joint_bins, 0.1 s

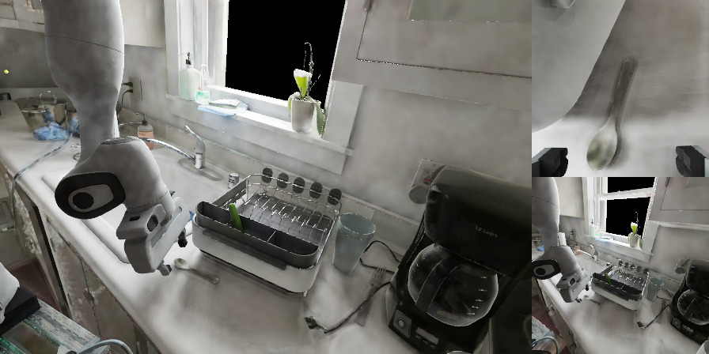R joints -11 23 -24 -167 11 204 75, 257 -264 49, 10 -34 -94, -96 -29 0, 78. Camera -109 -597 496, 85 31 -43, 39 -91 12

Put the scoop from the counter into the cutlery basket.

124 135 131 131 125 134 131 254
